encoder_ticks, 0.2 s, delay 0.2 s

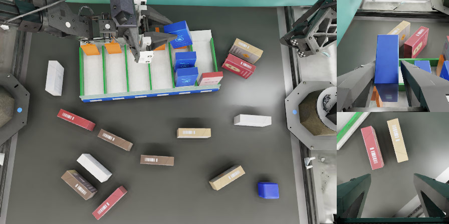R joints -43 -43 46 1 60 -1, 154 -295 215, 29 33 -90, 75 -67 0, 44. L joints 27 15 35 29 -42 -17, 180 -28 161, 15 -97 -20, -99 -14 -3, 20. Camera -137 -3 677, 21 -3 -98, 1 -100 4
1563,1562,2577,2057,2728,2038,44,2353,2222,2442,2376,1573,1851,20

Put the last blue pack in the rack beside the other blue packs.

1563,1562,2577,2057,2728,2038,43,2354,2296,2438,2350,1510,1887,8
